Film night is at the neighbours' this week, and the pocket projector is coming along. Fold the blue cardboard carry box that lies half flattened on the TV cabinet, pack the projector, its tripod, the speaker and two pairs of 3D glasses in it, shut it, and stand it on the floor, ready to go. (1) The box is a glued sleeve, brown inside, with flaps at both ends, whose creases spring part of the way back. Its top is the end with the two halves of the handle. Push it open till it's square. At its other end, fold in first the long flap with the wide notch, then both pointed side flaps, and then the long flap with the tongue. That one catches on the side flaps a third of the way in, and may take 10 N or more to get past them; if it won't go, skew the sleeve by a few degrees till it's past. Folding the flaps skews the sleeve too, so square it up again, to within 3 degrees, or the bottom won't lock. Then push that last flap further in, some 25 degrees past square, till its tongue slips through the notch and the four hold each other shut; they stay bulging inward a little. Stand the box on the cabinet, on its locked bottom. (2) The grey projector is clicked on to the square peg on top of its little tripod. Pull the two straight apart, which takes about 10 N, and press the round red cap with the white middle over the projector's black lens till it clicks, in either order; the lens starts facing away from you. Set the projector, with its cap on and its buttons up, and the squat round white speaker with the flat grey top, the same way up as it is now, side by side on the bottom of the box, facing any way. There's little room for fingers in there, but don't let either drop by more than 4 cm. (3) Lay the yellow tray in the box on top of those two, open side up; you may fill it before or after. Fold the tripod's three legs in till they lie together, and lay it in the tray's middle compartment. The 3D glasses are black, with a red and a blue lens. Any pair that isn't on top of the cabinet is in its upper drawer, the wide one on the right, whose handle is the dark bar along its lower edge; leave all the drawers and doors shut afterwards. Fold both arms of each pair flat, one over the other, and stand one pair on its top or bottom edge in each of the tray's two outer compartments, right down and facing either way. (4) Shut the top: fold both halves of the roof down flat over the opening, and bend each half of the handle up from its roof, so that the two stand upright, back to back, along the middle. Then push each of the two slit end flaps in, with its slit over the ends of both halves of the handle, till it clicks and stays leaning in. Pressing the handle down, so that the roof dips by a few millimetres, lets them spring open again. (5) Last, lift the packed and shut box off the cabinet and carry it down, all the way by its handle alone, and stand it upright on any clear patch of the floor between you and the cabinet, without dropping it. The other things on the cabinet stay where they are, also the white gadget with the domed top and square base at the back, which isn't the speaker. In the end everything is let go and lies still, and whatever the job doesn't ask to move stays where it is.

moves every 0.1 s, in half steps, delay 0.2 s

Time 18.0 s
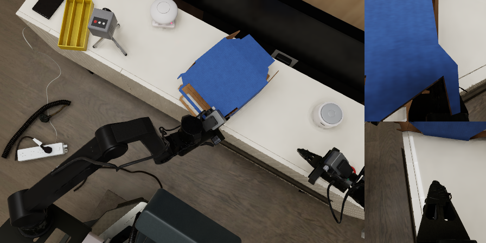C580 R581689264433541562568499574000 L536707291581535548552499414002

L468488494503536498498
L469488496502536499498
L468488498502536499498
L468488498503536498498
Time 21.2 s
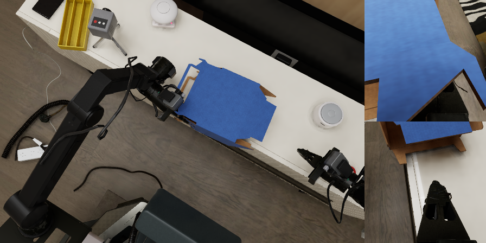C580 R581689264433541562568499574000 L506707284573534441437500422002

hold
hold
L500498500500502500528
L500498500500502500528
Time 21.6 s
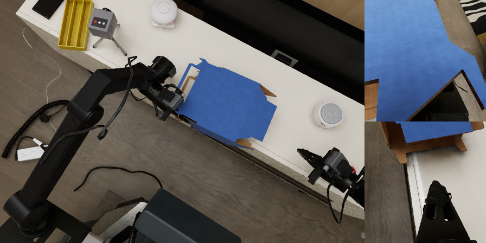C580 R581689264433541562568499574000 L506707284573534441437501422002

L501502502501500502520
hold
L499504498
L498504497
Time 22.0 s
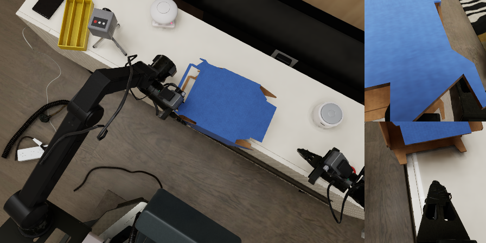C580 R581689264433541562568499574000 L506706285573534441436502423029

hold
L476498510
L454494521
L441478518
